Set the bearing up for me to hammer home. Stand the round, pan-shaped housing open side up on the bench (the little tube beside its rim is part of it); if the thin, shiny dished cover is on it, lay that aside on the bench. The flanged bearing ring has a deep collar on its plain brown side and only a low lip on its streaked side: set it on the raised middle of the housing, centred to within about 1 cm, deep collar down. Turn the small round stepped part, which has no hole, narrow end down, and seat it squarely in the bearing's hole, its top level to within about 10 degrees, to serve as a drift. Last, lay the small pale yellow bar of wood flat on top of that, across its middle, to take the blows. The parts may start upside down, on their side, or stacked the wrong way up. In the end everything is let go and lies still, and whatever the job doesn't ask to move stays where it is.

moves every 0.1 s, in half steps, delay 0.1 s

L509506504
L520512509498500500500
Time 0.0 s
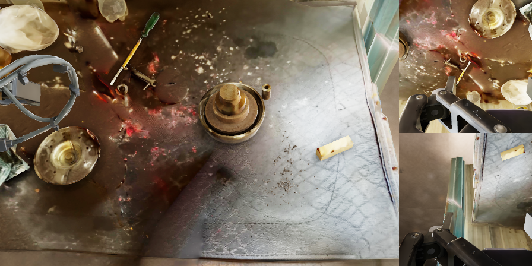C559 R590619334502589546400499505088e568573186 L413621344502590543400500506089e421571197

L542526521494500501500
L564538534492500500500
L571538538492498498500
L580544544490498498500
L581546547488498497500
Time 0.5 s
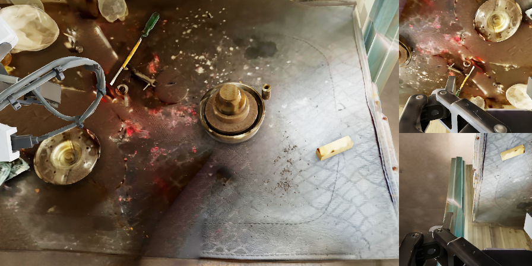C559 R590619334502589546400499505088e568573186 L420626346501592539400498507089e421567201

L587546550488498497500
L590544553488498497500
L591542555488498497500
L593542556488498497500
L593544556488498497500
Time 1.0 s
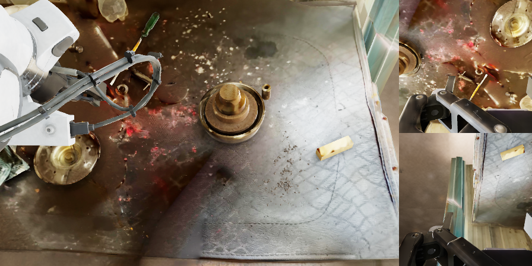C559 R590619334502589546400499505088e568573186 L434637353500595532400498507089e421557215

L595544556489498495500
L595544556487496495500
L595544556487496495500
L595546558486496497500
L597546559488498497500
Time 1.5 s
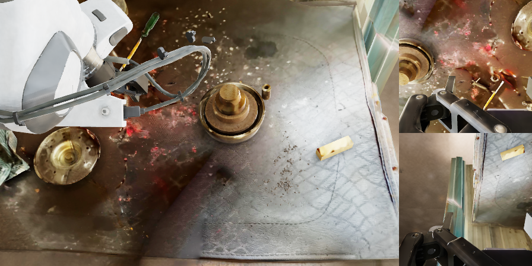C559 R590619334502589546400499505088e568573186 L447645359500597525400498507089e424550230

L599548557488498497500
L599548557489498495500
L597548557489496495500
L595548556488496497500
L595548558488496497500
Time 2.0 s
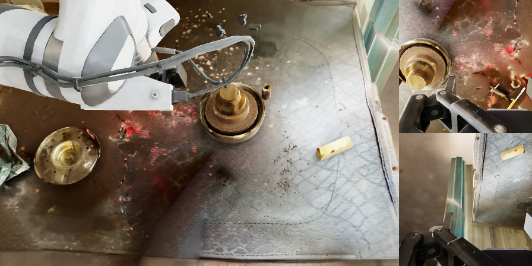C559 R590619334502589546400499505088e568573186 L463655367500599517400499507089e428546252

L595548558488498499500
L592548560490498500500
L590548559489498501500
L589548557489498501500
L589548557489498501500
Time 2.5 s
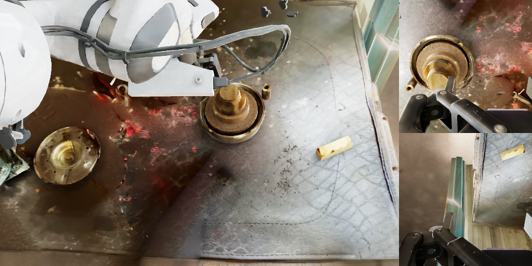C559 R590619334502589546400499505088e568573186 L477663374501599511400501507089e431547269

L586548554487498503500
L581546549487498503500
L560532540491498504500
L551528535493498504500
L542522529493498504500
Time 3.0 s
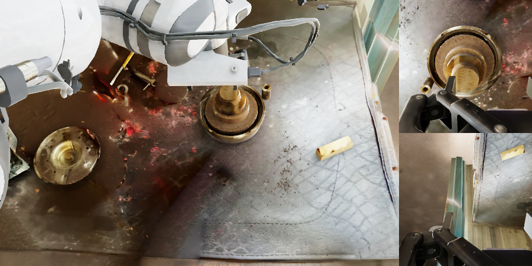C559 R590619334502589546400499505088e568573186 L491673381502600504400502507089e435552287

L537518526495498505500
L534516523495498505500
L530514520497498503500
L525510516
L519506513497498503500
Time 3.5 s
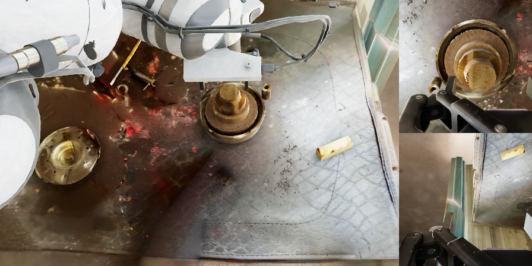C559 R590619334502589546400499505088e568573186 L495676384502600501400502507089e437556294

L514506512
L512508511
L510510509
L508508508
L509504506
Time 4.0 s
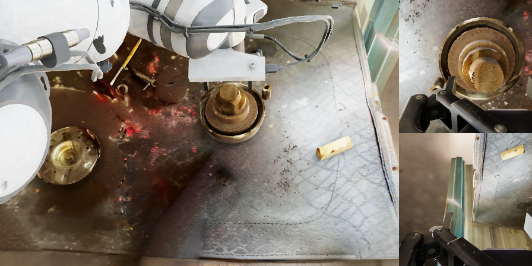C559 R590619334502589546400499505088e568573186 L497679385502600499400502507089e438558297

L506498508
L506496508
L506494508
L504494507
L504494507
L504494507
L504494507
L504494507
L505494505
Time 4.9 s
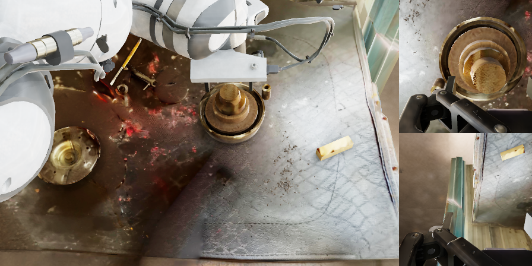C559 R590619334502589546400499505088e568573186 L498680385501600500400501507089e439558298

L503496503
hold
hold
L496502501
L496502499
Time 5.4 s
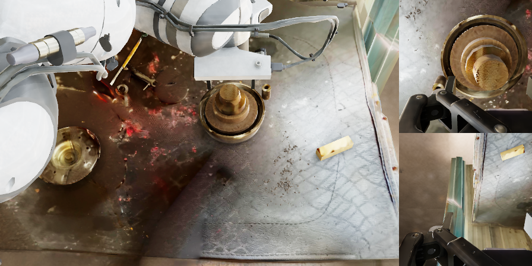C559 R590619334502589546400499505088e568573186 L498679386500600500400500506089e439558298

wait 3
L498502500
L496506499
L497514497
L497522497
L499530498
L499536498
L500538500
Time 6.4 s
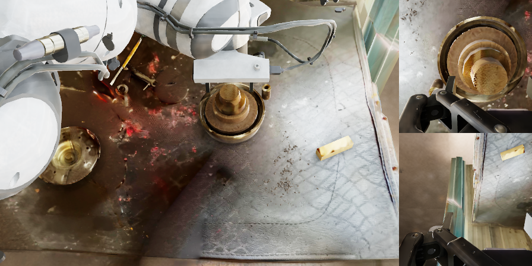C559 R590619334502589546400499505088e568573186 L497682385499600498400499506089e439560300

L503540503
L503540503
L503540503
L504536501
L504534501
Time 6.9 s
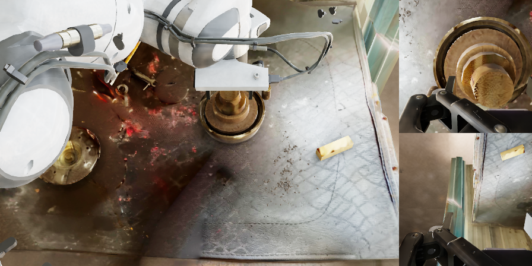C559 R590619334502589546400499505088e568573186 L497688385499600498400499507089e440562303

L504526501
L502520500
L502512500
L502508500
L502504500
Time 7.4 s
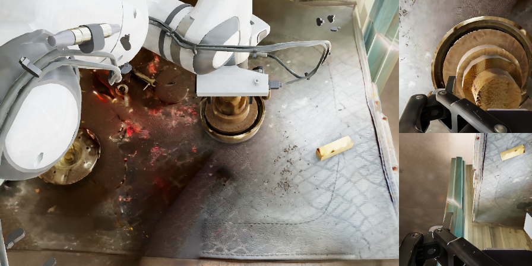C559 R590619334502589546400499505088e568573186 L497693385499600498400499507089e441563305

L502504500
L502504500505500497460
L502504500505500497460
L500504498504500499460
L500502498502500499460
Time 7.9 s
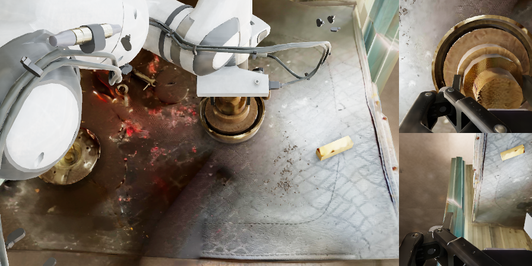C559 R590619334502589546400499505088e568573186 L498693386499600498400499507074e441563305

L500502498502500499460
L500502498502500499460
L500502498502500499460
hold
hold
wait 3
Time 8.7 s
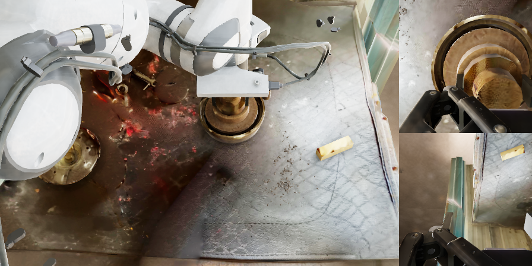C559 R590619334502589546400499505088e568573186 L498693386499600499400499507070e441563305

hold
hold
hold
R488508505
R479514511498500500500
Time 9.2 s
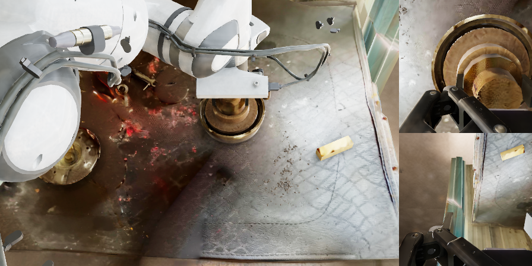C559 R590619334502589546400499505088e568572187 L498693386499600500400499507070e441563304

R455528524494500501500 L500496498
R436538536491502502500 L500490498
R427542544491502502500 L500486498
R422546549491502502493 L497470497
R422548549491502504493 L495454497
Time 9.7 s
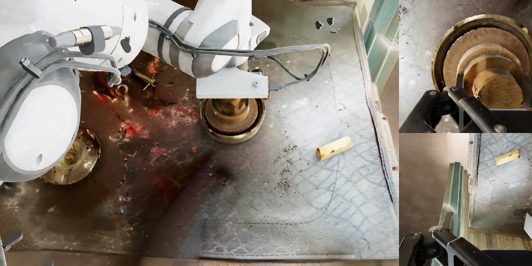C559 R581625338503591541400501504087e569568191 L498693386499600500400499507070e441563304

R420548550491502504494 L491438496
R436534542493502504500 L491434496
R436532544493502504500 L469430490
R431532547493504504500 L448428485
R422536551493504504500 L427430478
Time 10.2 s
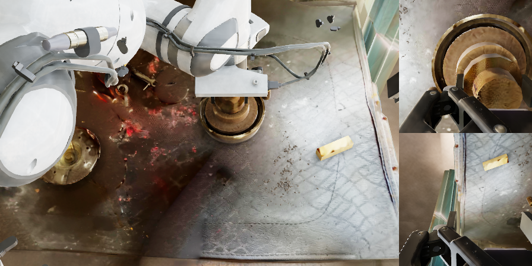C559 R569634343503593536400501504081e570559201 L496690385499600501400499506070e440561302

R434528543493504504500 L433436479
R433532545493502504493 L426444476
R430532549493502504493 L422452475
R421538553490502506495 L415460471
R431530545493504504500 L430462477499504496490
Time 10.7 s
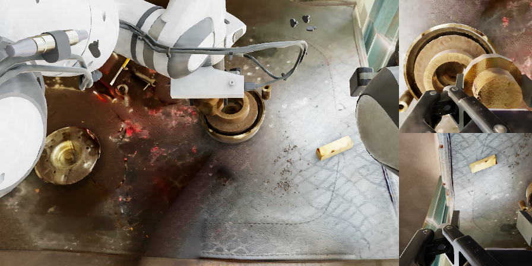C559 R558641349503595532400502504074e569553214 L482688382497600500400497505070e436557296

R429534546492504506500 L427464478499504494490
R426536548492504506500 L425466479501504494490
R417540552490502506500 L417470478501504494490
R429532544493502504500 L432468483501504496490
R427534546491502504493 L430470483501504496490
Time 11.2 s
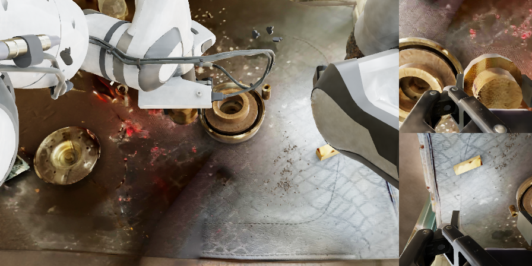C559 R546648355502597526400501504074e568548228 L468689378498600499400498505070e432554292

R426536548491504504493 L430472483501504496490
R421540553491504504495 L424476481501504494490
R437532548493504502500 L438474485501504494490
R438536551494504501500 L437480487501504494490
R438538553494502501500 L439484487501504494490
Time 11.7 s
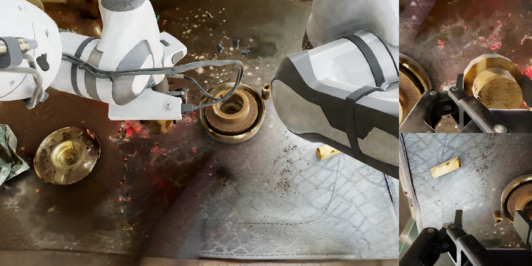C559 R535655360500598520400499505068e566546242 L456692375498600499400498505070e429552289

R430540557492502500500 L437492489501504494490
R442532550494502499500 L450488492501504496490
R442536554494504501493 L467498498503504497490
R438538553492504500493 L484510504503504497490
R430542557492504500495 L494524507503506497490
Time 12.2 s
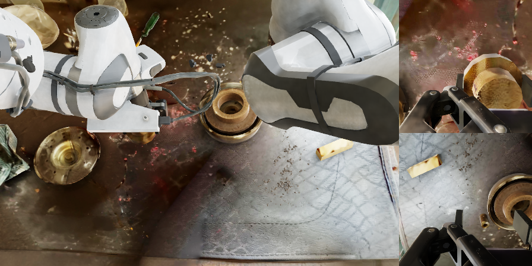C559 R523662366500599516400499505063e565546258 L446696371498600499400498504070e427552289

R443534548492502498500 L495520511501506496490
R439536547492502498500 L494520515500506498490
R437538546490502498500 L495514519
R426540548488504497500 L495510521
R441532539490504498500 L497502522
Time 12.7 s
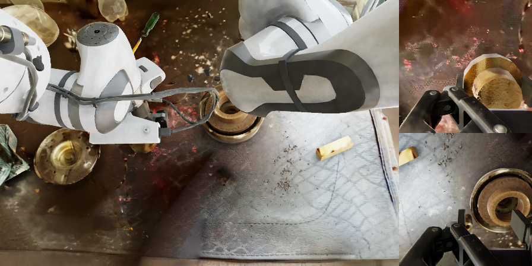C559 R512670373499599512400499505061e563550273 L446703370500600499400500504070e427554293

R438536542488504497493 L497494522
R438538544488502497493 L499488522
R433540545488502497495 L498484524
R445532540491502496500 L498482524
R454532538491504496500 L498480524
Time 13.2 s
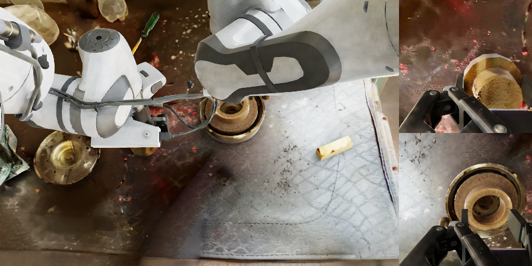C559 R499678379498600505400498505054e561558288 L446706370500600499400500505070e427555295

R463528534493504494500 L498480524
R467526533495504495500 L498480524
R472522528495504495500 L498480524
R477518525495502495500 L498480524
R484512523498502493500 L498480524
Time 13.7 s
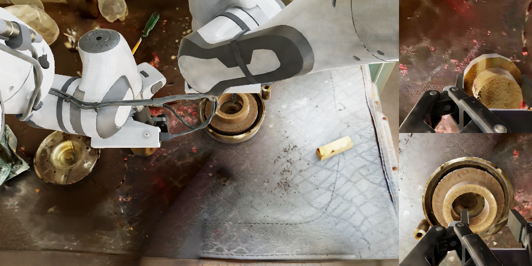C559 R492683383497600502400497505054e558564297 L446706370500600499400500505070e427555295

R491506520498502493500 L499482522
R496508516499502494500 L496486516
R499508512499504494500 L497490505
R501512511499504494500 L494494499
R501512511499504494500 L495496495
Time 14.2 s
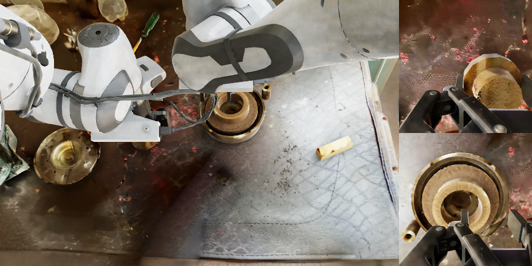C559 R489686385497600500400497505054e556567300 L446704373500600502400500506070e427555295

R501508511499502494500 L495496495
R503502511501502494500 L495496495
R503498511501502494500 L495496495
R506494510501502494500 L495496495
R506494510501502494500 L497496497
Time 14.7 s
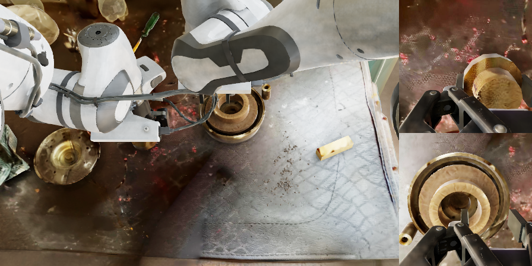C559 R489688385497600499400497505054e556568301 L446705373500600501400500506070e427555295

R506494508501502494500 L497494497
R506494508501502494500 L498494500
R506494508501502494500 L498496500
R506494508501502494500 L498496500
R506494508501502494500 L498496500
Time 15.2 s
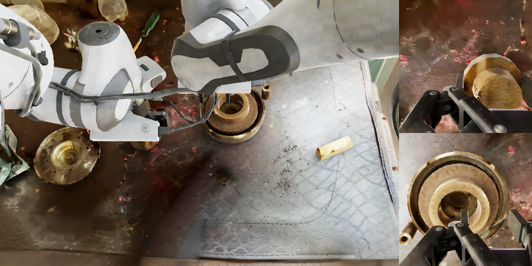C559 R489688385497600500400497505054e556568301 L446704373500600500400500507070e427555295

R507496506499502494500 L498496500
R503498503 L498496500
L498496500
L499496498
hold
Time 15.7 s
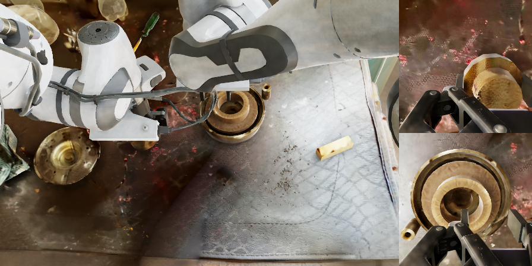C559 R489687386500600500400500506054e555569301 L445704373500600500400500507070e427555295

L500496498
L502496499
L502496499
L502496499
L503498497
R500502500 L503498497
R500506500 L503500497
R500516500 L503504497
R498526500 L505508497
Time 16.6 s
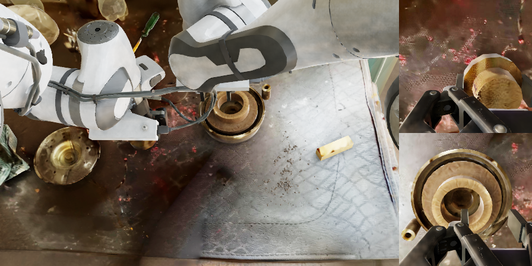C559 R490688386500600499400501506054e555569302 L445704373500600500400500507070e427555295

R496534501 L505512497
R495540503 L505518497
R492540506 L507522498
R492540508505500505500 L507526498
R491532510505500505500 L508528500
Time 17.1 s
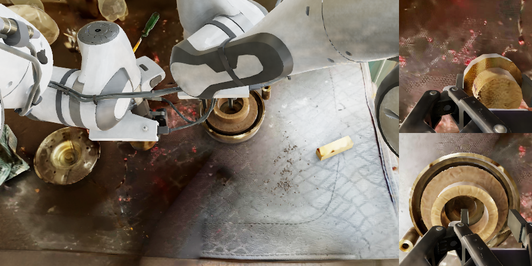C559 R490693385502600498400502506054e554571304 L445705372499600499400500507070e427555296

R492524508505500505500 L508528502
R492514508505500505500 L509528504
R492508508505500505500 L508528508
R492504508505500503500 L510526511
R492502508505500503500 L510526511
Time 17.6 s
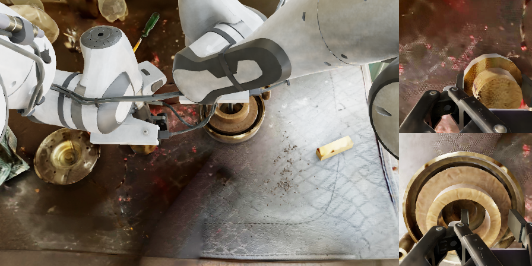C559 R490697385502600498400502506054e553573305 L445708371499600498400499508070e427556297

R492502508505500505460 L508526510
R492502506505500505460 L508524510504496499490
R492502506505500505460 L508522510504496499490
R499504506503500505460 L510520511504496499490
R507506506501502502467 L510518511506496499519
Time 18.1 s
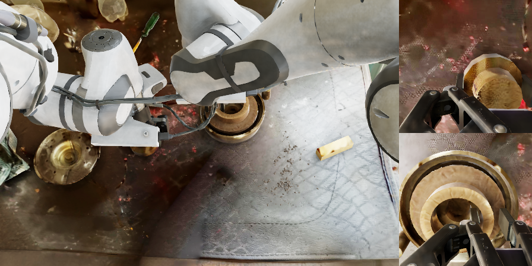C559 R488697386501600499400501506029e553573305 L445709371499600497400500508070e427557299

R511508505501502502474 L510516511506496499519
R511508505501502502474 L510514509504496499519
R511508505501502502474 L509516504504496499513
R511508505 L509518498
R511508505 L508520494
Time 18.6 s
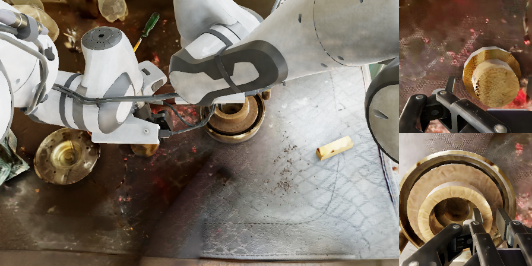C559 R488696386501600499400501506026e553573305 L445709373500600499400500508089e427558300

R511508505 L508520494
R511508505 L508520494
R511508505 L508520494
R511508505 L506522493
R511508505 L504520491
R511508505 L502516492
R511504505 L501504496
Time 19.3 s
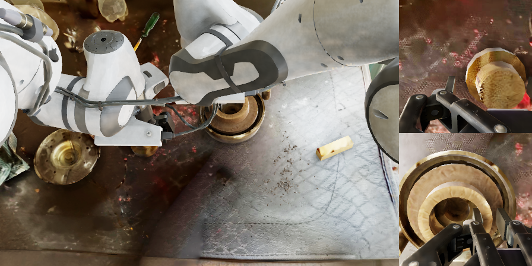C559 R488696386501600499400501506026e553573305 L446710373500600500400500507089e427558300

R511500505 L499496498
R511488505 L499474498
R511476505 L499454498
R511448505 L499418496
R511420505 L500386492
R513382499501500511490 L510366486496498491500
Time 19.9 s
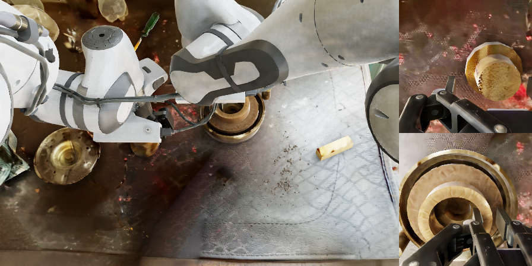C559 R489696387501600500400501507026e554572304 L446704375499600502400499507089e427555295

R508346492502498517490 L521358482495500480500
R502360482500496516490 L515394481494502482500
R512374468500494527490 L523422481495504472500
R519392457501492537490 L535446482493504461500
R523408456502492550490 L549462483492504451494
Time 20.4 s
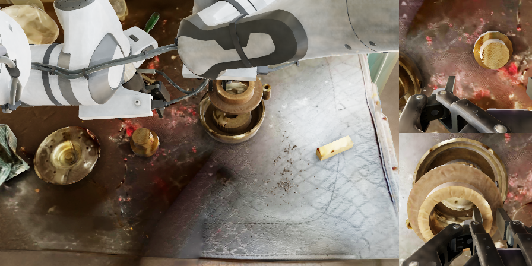C559 R491680389488599500401488510026e560565299 L450685375511599501401511505089e427549282

R530414462507492555490 L552468488493506445494
R535420465509494556490 L557468495493506443493
R533422465511496554490 L562466501496506441500
R529422466513496555490 L565464506496506439500
R526422469514496553490 L566466508496506439500
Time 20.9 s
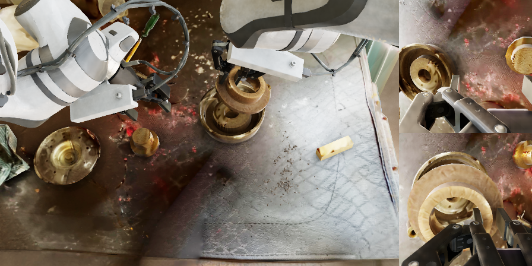C559 R498671385454589499412454510026e570558291 L458680373542591498409542504081e426549281

R526422471516496553490 L567468510497506437500
R523422473516498553490 L567470514497504437500
R521420472513496555490 L566470518499504436494
R519418472513496555490 L565470520499504436494
R516414475513496557490 L565468522501502436493
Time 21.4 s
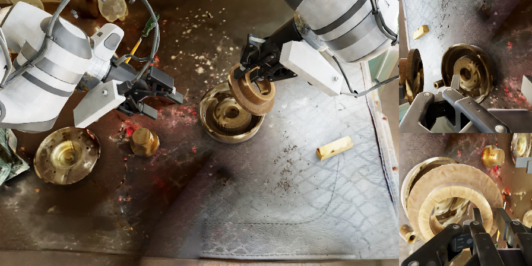C559 R505665382427568504432427508026e577555285 L469676373570571495429570502075e423551286

R514412477512496559490 L562466524501502436500
R513412479512496559490 L562464525502502435500
R513410481514498561490 L564464526502500435500
R514410485514498561490 L563462528502500435495
R513410489513500563490 L565462528502498435495
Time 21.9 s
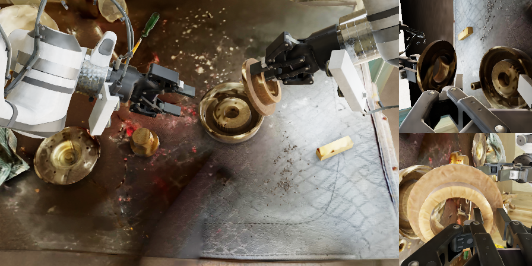C559 R511657378409541505459409506025e584555284 L479671373590544493456590500071e420556296

R512412493513500565490 L571460530504498435494
R509414496513500565490 L573460530504498435500
R502424500512500552490 L557468528504498450500
R490432506512502542490 L551472529506496458500
R480436507513502532490 L545472527506494467500
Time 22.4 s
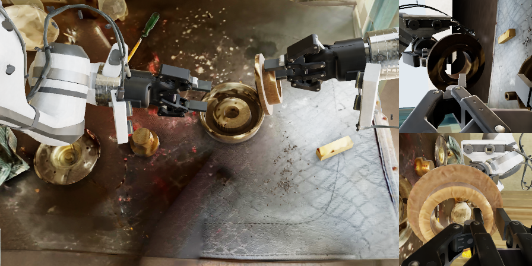C559 R515652375401516505484401505025e591557286 L489668373598518491482598498065e417562305

R473436508512502528490 L543468527508494469500
R475436508511500523490 L539468524507494473500
R475436508511500521490 L534470523506494475500
R477438509509500521490 L527472523508494477500
R477440511510502519490 L523474522507494481500
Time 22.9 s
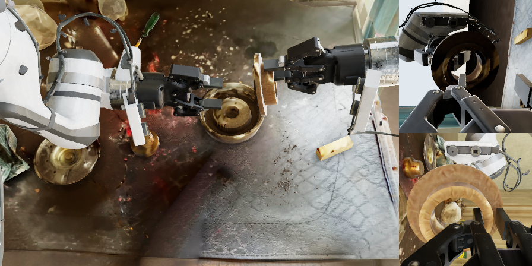C559 R514651375400508506492400504025e594560288 L496667374599507491492600497065e416566310

R477440511510502517490 L523476522508494483500
R476442513510502517490 L524476520508494485500
R477442511511500515490 L524478520507494487500
R477444511511500515490 L520478519507496487500
R479444511509500515490 L514480520507494489500
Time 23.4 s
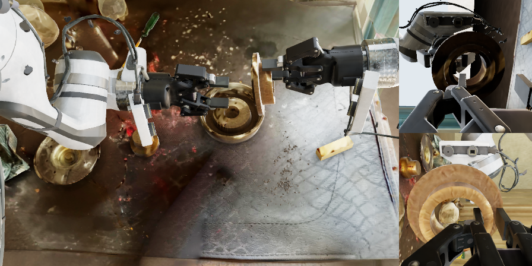C559 R514651375400506506494400504025e594560289 L499666374600504491495600497065e417566311

R479442511509500515490 L511482521507494489500
R481442512509502515490 L509482521507494489500
R481442512509502513490 L509482521507494489500
R481442512509500513490 L509482521507494489500
R481442510509500513490 L509482521507494489500
R481442510509500513490 L509482521507494489500
R481442510509500513490 L508486516506496491500
R481442510509500513490 L503490511504498493500
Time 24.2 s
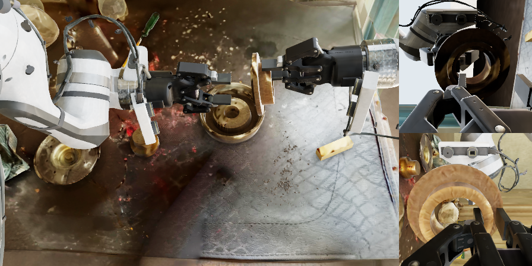C559 R513651375400506506494400504025e594560289 L500665376600502493498600499065e417567312

R481442510509500513490 L501494506
R484450508510500511490 L497496503
R490464506507500506490 L498496501
R498482501 L498494501
R502490499 L498494501
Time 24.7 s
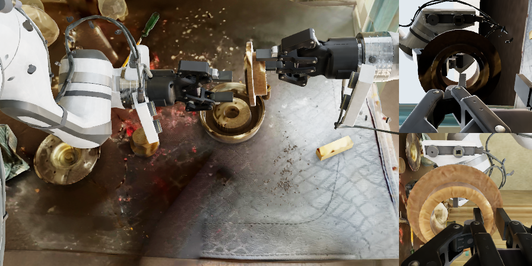C559 R510645376400500506500400501025e594560289 L501664376600500493500600500065e416568312

R502494499 L498496501
R502494499 L498498501
R502494499
R502494499
R502494499
R502494499 L498498501
R503496497
R503498497
R503500497
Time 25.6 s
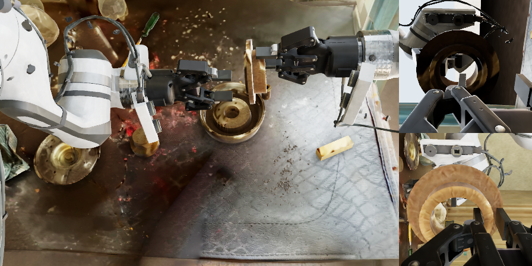C559 R510644377400500506500400500025e593560289 L500664377600500494500600500065e416568312

R503500497
R503502497
R503502497
R503502497 L502500500
R503502497 L504502501499500498500
R503502497 L512506501500498492500
R503502497 L518510502499498487500
R503502497 L526510502499498487500
R503502497 L532510504499498489500
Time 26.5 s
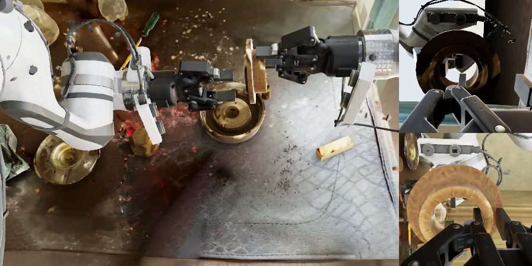C559 R511644376400500506500400500025e593559288 L503665377600495494505600500065e416569314

L534506504499500494500
L536502503
L539500501
L539500499
L539504499
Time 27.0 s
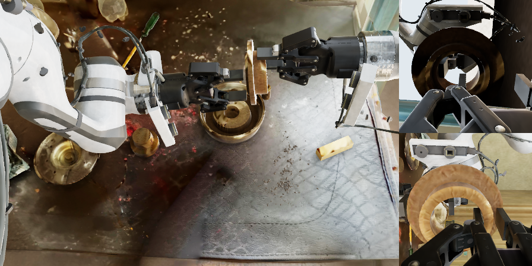C559 R511644376400500506500400500025e593559288 L508664377599490495510600499065e416572317

L537508499
L531512501
L524514502501498506500
L518516502501498506500
L514516501501498506500
